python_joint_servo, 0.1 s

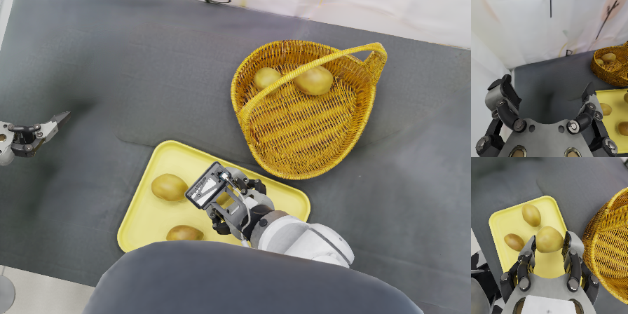R joints -91 -75 51 -114 -83 -18 50, 286 65 88, 36 65 -67, 87 -49 0, 53. L joints 118 -86 -123 -125 64 -38 -21, 350 357 229, 93 -23 -28, -24 -97 0, 121. Camera 191 13 1034, 16 4 -99, 23 -97 0
right.servo_j([-1.594, -1.304, 0.892, -1.987, -1.452, -0.316, 0.875])
right.gripper.move(0.053)
left.servo_j([2.057, -1.496, -2.146, -2.176, 1.110, -0.670, -0.372])
left.gripper.move(0.121)

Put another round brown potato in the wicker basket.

right.servo_j([-1.590, -1.272, 0.980, -2.092, -1.350, -0.332, 0.964])
right.gripper.move(0.012)
